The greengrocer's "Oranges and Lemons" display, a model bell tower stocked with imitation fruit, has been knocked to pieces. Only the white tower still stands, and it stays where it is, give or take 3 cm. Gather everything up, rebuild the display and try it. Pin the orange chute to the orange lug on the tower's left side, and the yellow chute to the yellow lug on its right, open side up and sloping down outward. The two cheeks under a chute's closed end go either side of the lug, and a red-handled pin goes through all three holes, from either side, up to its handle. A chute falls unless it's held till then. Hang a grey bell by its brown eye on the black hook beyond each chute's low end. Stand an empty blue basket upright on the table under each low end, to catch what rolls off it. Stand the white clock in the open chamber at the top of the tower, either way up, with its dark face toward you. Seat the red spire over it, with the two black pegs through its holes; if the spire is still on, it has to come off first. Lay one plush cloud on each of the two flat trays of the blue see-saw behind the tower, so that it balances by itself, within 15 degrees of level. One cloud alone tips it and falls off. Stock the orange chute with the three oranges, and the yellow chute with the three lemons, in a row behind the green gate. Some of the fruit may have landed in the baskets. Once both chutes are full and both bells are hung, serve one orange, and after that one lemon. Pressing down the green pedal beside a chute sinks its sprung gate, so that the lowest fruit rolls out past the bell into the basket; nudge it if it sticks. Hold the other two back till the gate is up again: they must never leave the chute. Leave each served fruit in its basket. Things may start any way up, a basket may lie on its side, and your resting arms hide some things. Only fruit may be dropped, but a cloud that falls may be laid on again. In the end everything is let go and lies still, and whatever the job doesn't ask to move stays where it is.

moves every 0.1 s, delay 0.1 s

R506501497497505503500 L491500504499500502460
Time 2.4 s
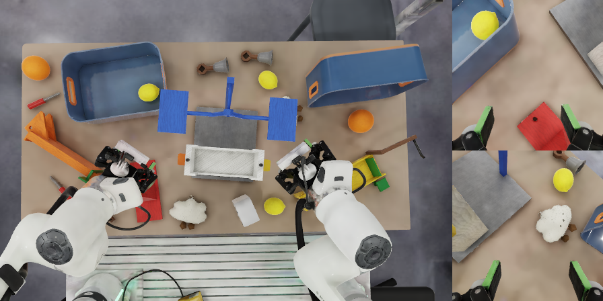C587 R549701258478582554575479563083e602599131 L445707256519585550584512448083e397599132

R511502495493509506500 L481499507497501503460
R520501491489515509500 L461496516494502505460
R524500488486519512500 L450494522492503506469
R528500486485521512500 L444493525491504505478
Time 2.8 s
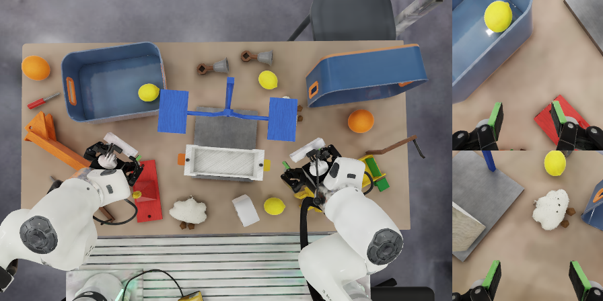C587 R555702255479585547587494550083e604599128 L434707260515588545583513445058e395599133

R529500486485521511500 L447494525491505503487
R529500486485522509500 L447494523491506500500
R530499487485523509500 L446493522492507499500
R531499487485523508500 L445493520493508496500
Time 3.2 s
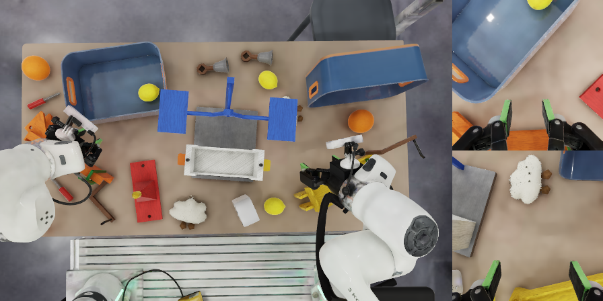C587 R567703250478591535597517517083e607600123 L410704269514594532578509438040e393599140

R531499487485522508500 L445495520494508495500
R529500487485523506500 L444497520497509493500
R528500487485523505500 L444499520499509492500
R526501487485524504500 L445502519501509490500
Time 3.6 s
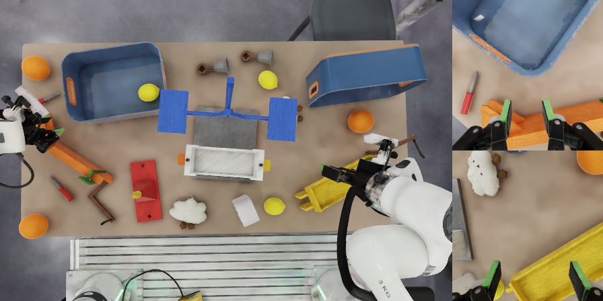C587 R580703244478595521594527479083e606600120 L386703277524594524571500430040e393601151

R525502489486524503500 L445505520502509491500
R522504490486524502500 L446511522504509490500
R520506491485524502500 L447515521506510489500
R516507492485524501500 L456522520510510488500
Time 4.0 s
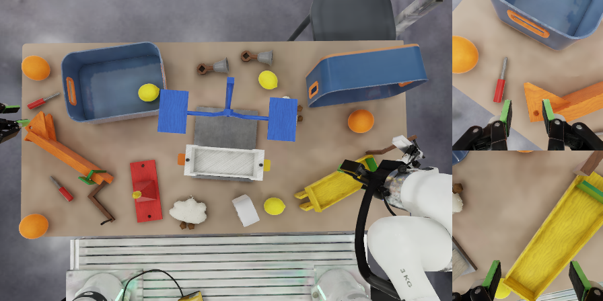C587 R590705239479597509578522441083e604600122 L362706284539589524561494421040e391607169

R514508494485524499500 L465526519513510488500
R508511495486523498500 L485522514512507491500
R505511497487521498500 L496514510508505494500
R502509499491515499500 L504501505504502498500
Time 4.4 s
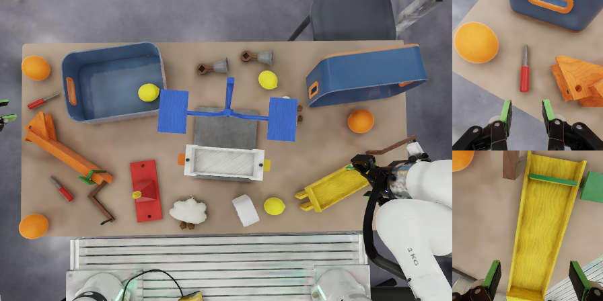C587 R595709236480598495552507415083e603599128 L350717289555578531551499414040e384617184

R501505500494509499500 L502499503
R500501499497504499500
hold
hold
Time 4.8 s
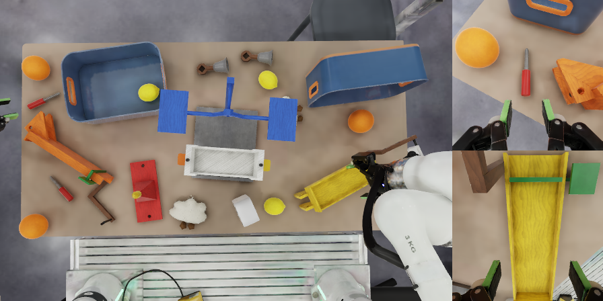C587 R595711236480597490542499409083e602599133 L351717290556577532550500413040e384617184

hold
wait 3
R499506500 L505507503500501500500
R498513499 L510515506
R496521499 L514523509500502500500
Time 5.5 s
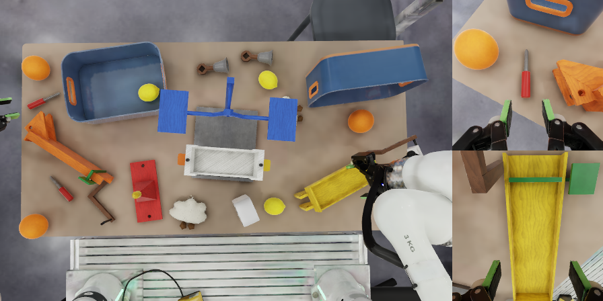C587 R595712235480597489542499409083e602598134 L352718291556577531549500413040e384618185

R494523499 L515524510500503500500
R493523499 L512518508
R493522498 L509514507500502500500
R495518498 L504507503500501500460
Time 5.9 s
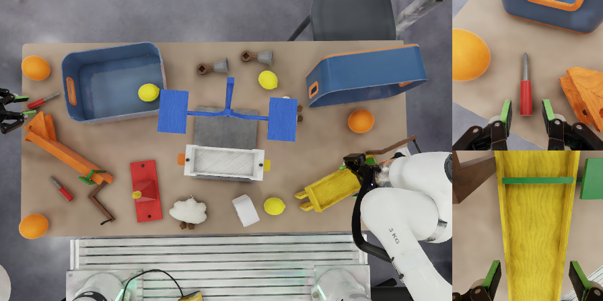C587 R594721235481598489542498409083e602598138 L358727294557577529546500411040e385621190

R496513499 L501502502500500500460
R498505501501500500460 L499498501500500500463
R498501501501500500460 L500498500500500500472
R499500500500500500460 L500499500500500500481
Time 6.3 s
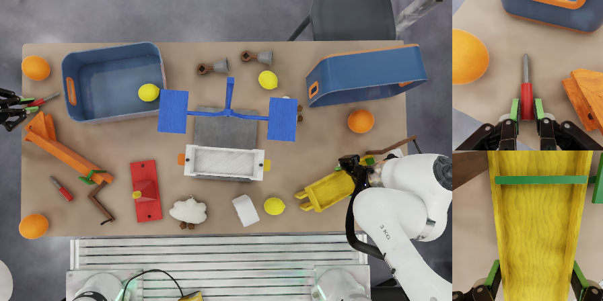C587 R593726234481598490542499409078e602599140 L358728295557577529546500411017e385622190

R499500499500500501460 L500499499500500500484
R499500499500500500460 L500499499500500500484
R499500500500500500460 L500499499500500500484
hold
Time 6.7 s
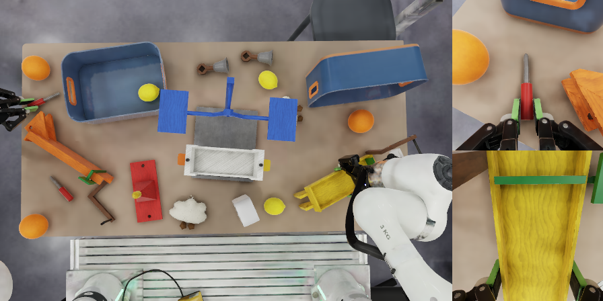C587 R592726234481598490542499409077e602599140 L358728295557576529546500411016e385622190

hold
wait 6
R500487500 L500489500
R500475500500501500490 L500477500
R493452504500509500490 L500455497491499501490
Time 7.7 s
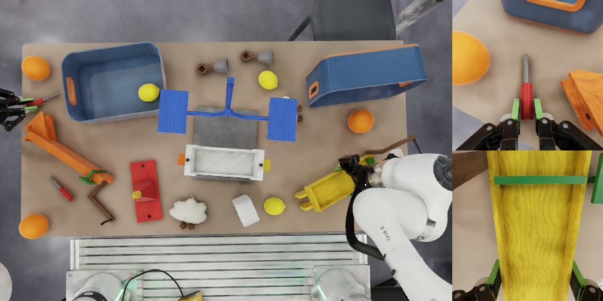C587 R592723235481598490541499409077e602599138 L358726295557576530546500411016e385621189

R487440508500517499490 L499444493482497503490
R474438514500520498490 L505439485475496506490
R466444517499521498490 L512444477474494508490
R459461518499520499490 L525457467476493512490
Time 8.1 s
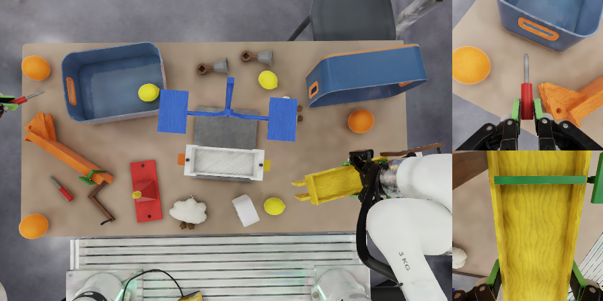C587 R585700239481598496518499402077e601599128 L360703290552585511551480417016e387616183

R457472515500519500490 L533463463479492515490
R468486509500513500490 L542473457484492517490
R479491506500508500490 L543478456487491517490
R493496503499504501490 L546485457492491517490
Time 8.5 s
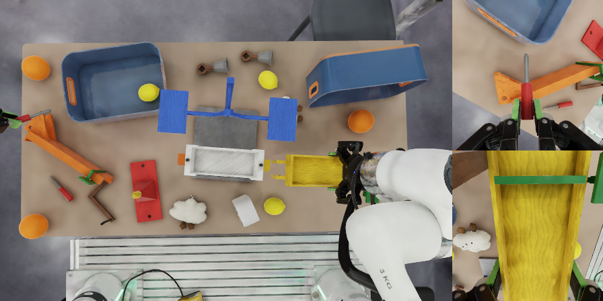C587 R570690244481598500494499400077e598599128 L374688274533594490566470431016e394608170

R497498502 L547488459496492517490
L550491461500492516490
L551493462501492515490
L552495465504492514490
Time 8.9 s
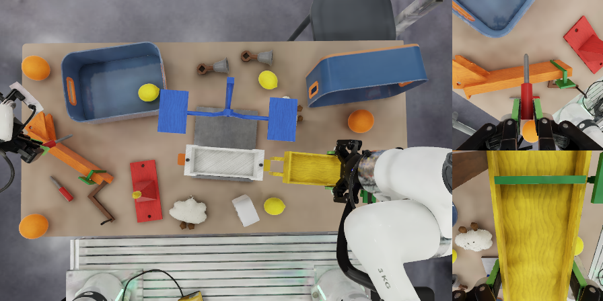C587 R569689244481598500492499400077e598599128 L395682257512598487579483442016e393600148

L554497467505492514490
L555497467508492512490
L555498468508493510490
L556499471510493508490
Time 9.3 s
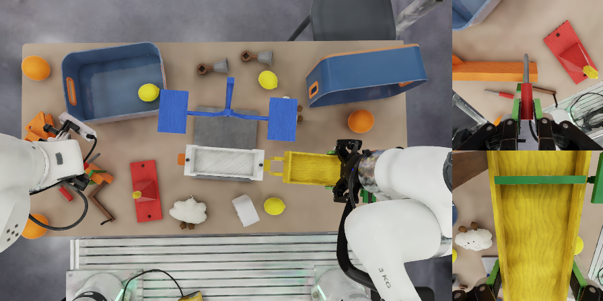C587 R569689245480598500492498400077e598599128 L418680243494600495587503451016e390600132

L557499472510493508490
L558499474511493506490
L559499474512494505490
L559501477513495503490
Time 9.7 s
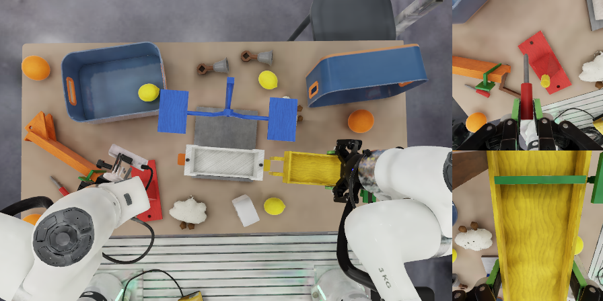C587 R569689245480598500492498400077e598599128 L442679231484598509590519461016e391600124

L560501477513494503490
L561501479513494501490
L562501481513495500490
L563501482514496498490
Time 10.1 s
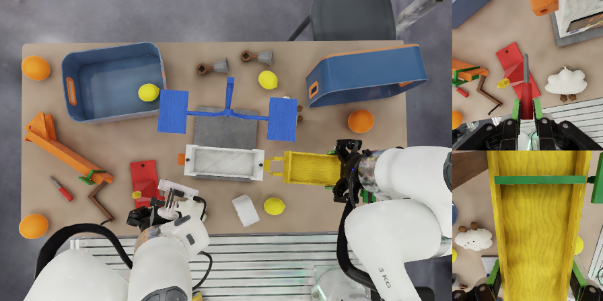C587 R569689245480598500492498400077e598599128 L467680222480594526592528473016e395600122

L562500483514496497490
L564500484514496495490
L565500486514496493490
L567501490515497490490
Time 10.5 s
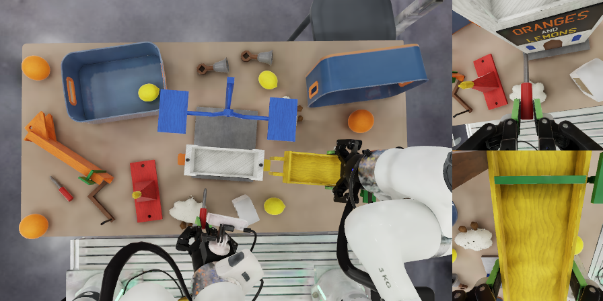C587 R569689245480598500492498400077e598599128 L493679214483588544595526484016e402600126

L566501493516497489490
L559501504517498485490
L553501513516499482490
L532501516512500486490
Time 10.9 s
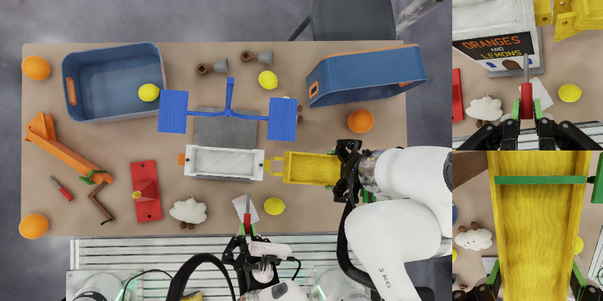C587 R569689245480598500492498400077e598599128 L519679213497577564599510492016e410600132

L516502513507500491490
L506500506503499496490
L502500502
hold
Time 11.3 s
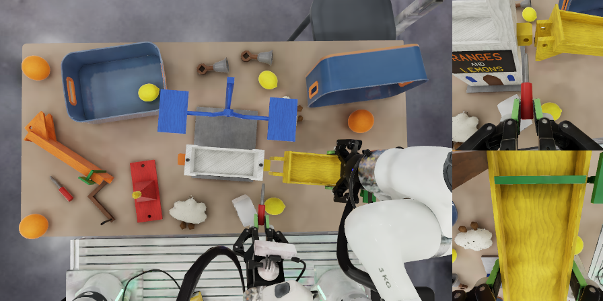C587 R569689245480598500492498400077e598599128 L525680217505571571600500493016e412600135

hold
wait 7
R499500501501500501490 L501501504
R498500502501500502490 L502501508
R495500501 L503502510
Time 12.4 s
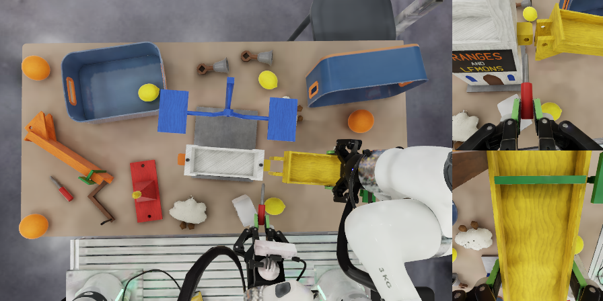C587 R569689245480598500492499400077e598599128 L525680217505571570600500494016e413600135

R493500500 L503501510
R490500501 L502500505
R489500502 L501499502
R489500502
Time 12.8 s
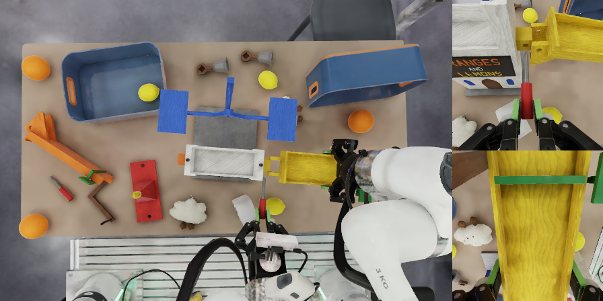C587 R566689245479598501492499400077e598599129 L526680220504571570600500494016e414601138

R489500501
R489500501
R490500501
R495500501
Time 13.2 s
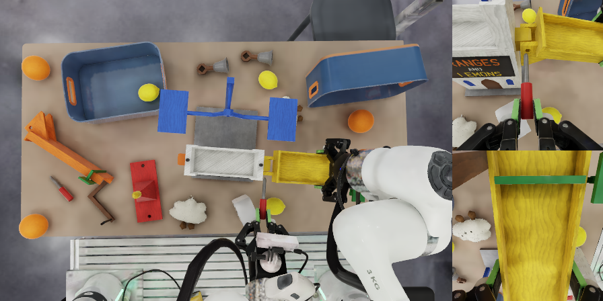C587 R562689245479598501492499400077e598599130 L526680220505571570600500493016e414601138

hold
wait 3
L499500501
R499500500500500501490 L499500502
L500500505
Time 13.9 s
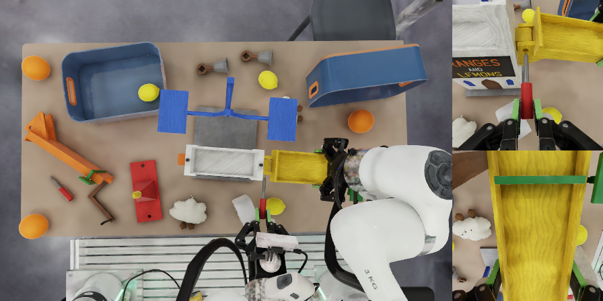C587 R561689245479598501492499400077e598599130 L526680220505571571600500493016e414601138

L500500507
L501500509
L502501509
L503501508
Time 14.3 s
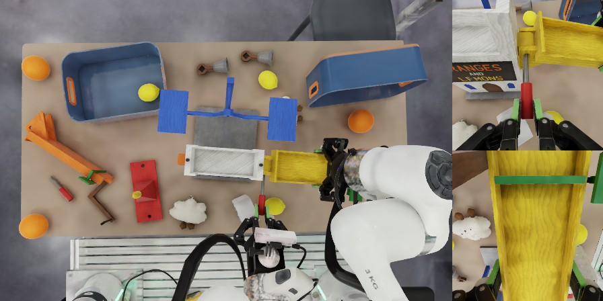C587 R561689246478598501492499400077e598599130 L526680223505571571600500493016e414601138

L502500508
L502500505
L501500503
hold
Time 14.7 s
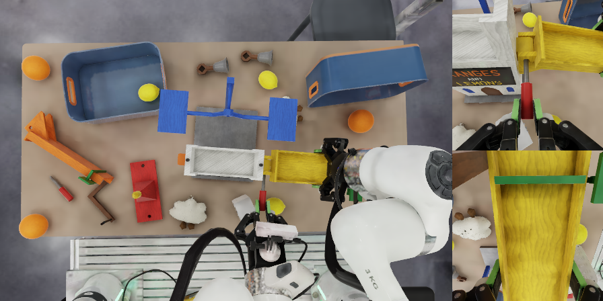C587 R561689246478598501492499400077e598599130 L526680225505571571600500493016e415601140

hold
L501500505
L502500510
L502500515
L502501516
L502501514
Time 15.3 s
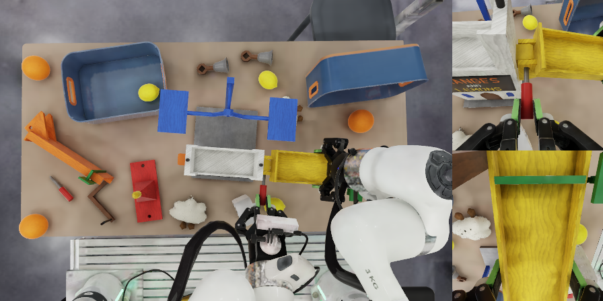C587 R561689245478598501492499400077e598599130 L526680229505571571600500493016e416601142

L502500514
L502500513
L502500512
L501500508
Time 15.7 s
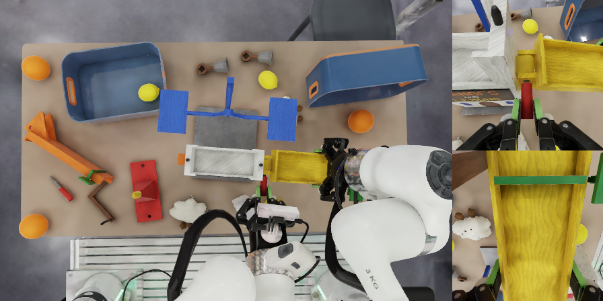C587 R561689246478598501492499400077e598599130 L527680234505571570600500493016e417602145

L501500504
L500499503
L500499503
L500499503
L500499503
L500500503
L500499503
L500499503
L500499503
L500499503
L500499503
L500499503
R500500500500500500514 L500499503501499500518
R500500500500500500506 L500499503501499500518
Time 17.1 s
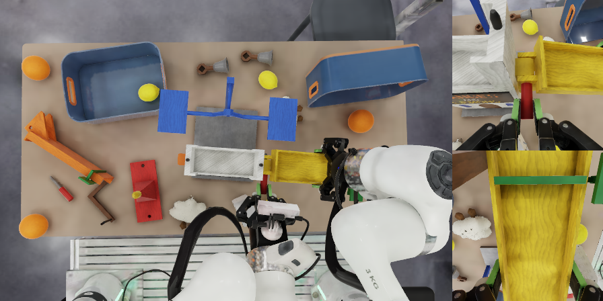C587 R561689246478598501492499400077e598599130 L527680235505571570600500493016e417602146

R500500500500500500506 L500499503501500500518
R502499503 L501502498499500500511
R502500502 L501502497
L500500498
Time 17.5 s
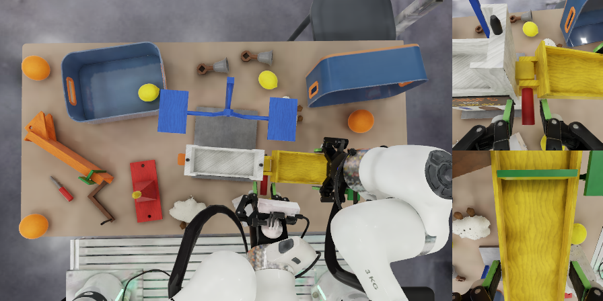C587 R560689245478598500492499400083e598599130 L527680236505570571600500493034e417602146

hold
hold
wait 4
R503490500 L499493493
R505480500 L499486486
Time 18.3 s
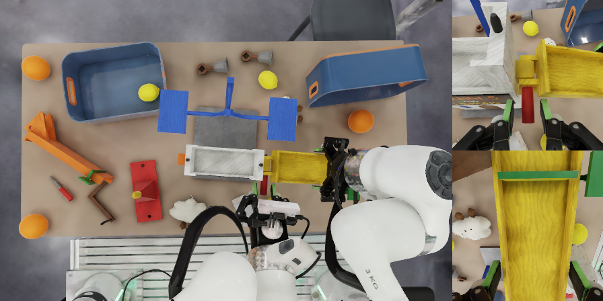C587 R561688246478598501492499400083e598599130 L527680236504571571600500494034e417602145

R508464498 L491476478
R510457497 L483473475
R498449490500499499460 L459483487500501501516
R485447483500498500460 L440493501499503502516
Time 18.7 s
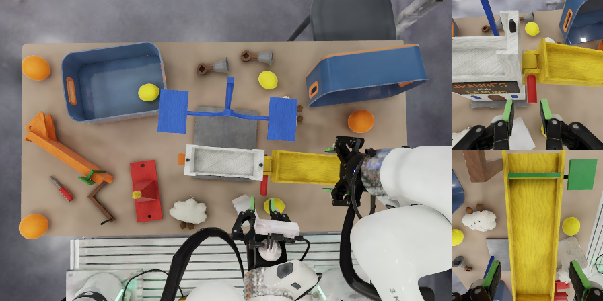C587 R563674245477597502492500400081e598599126 L522671228504570571600501494036e411600136

R469460479505487500460 L432504512494511507513
R465476482510477502469 L437505512491519513500
R459492484512474502478 L440506512490521514500
R456494484512474502487 L438506513491521513500
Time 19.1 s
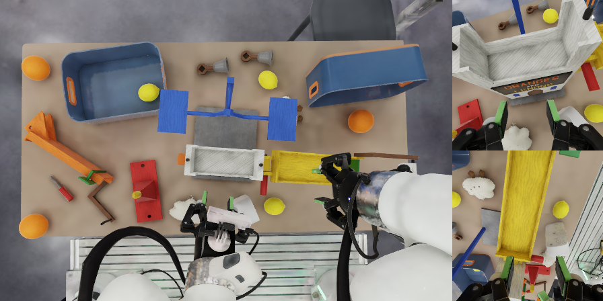C587 R550659237475597506515510402049e599600118 L496671232505577564596514475051e398600122

R447497483512474501500 L436508514491520511500
R443500484513474501500 L436508514491520510500
R439506485513476500500 L438509515492520510500
R438508484512477499500 L437510515492520509500
